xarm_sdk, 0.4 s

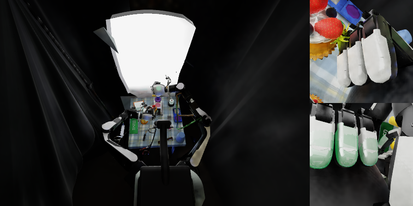R 606 5 316, 49 10 -87, 21 -98 0, 0, tips 50 89 64, 57 73 72, 27 85 -5, 45 78 -12, 57 80 -32. L 494 46 137, 64 -41 -65, -54 -84 0, 55, tips 35 -114 75, 40 -35 83, 18 -76 6, 34 -76 -8, 49 -75 -21. Camera -171 38 1256, 55 -1 -84, -1 -100 0
right.set_servo_cartesian([605.7, 4.9, 316.2, 179.7, -29.8, 12.5])
right.set_gripper_position(0)
right.move_thumb(50.0, 89.4, 64.0)
right.move_index(57.1, 73.3, 72.3)
right.move_middle(27.1, 84.9, -4.5)
right.move_ring(45.0, 78.1, -12.1)
right.move_little(56.5, 80.5, -31.7)
left.set_servo_cartesian([493.6, 46.0, 137.4, -179.7, -49.6, -32.6])
left.set_gripper_position(493)
left.move_thumb(35.0, -113.7, 75.2)
left.move_index(39.5, -35.4, 83.0)
left.move_middle(18.4, -76.0, 5.5)
left.move_ring(33.6, -75.5, -7.9)
left.move_little(48.5, -75.3, -21.1)

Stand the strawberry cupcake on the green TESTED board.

right.set_servo_cartesian([605.7, 4.9, 316.1, 179.7, -29.8, 12.4])
right.move_thumb(50.0, 89.7, 64.1)
right.move_index(57.1, 73.4, 72.3)
left.set_servo_cartesian([465.3, 106.0, 145.8, -180.1, -49.4, -27.1])
left.set_gripper_position(102)
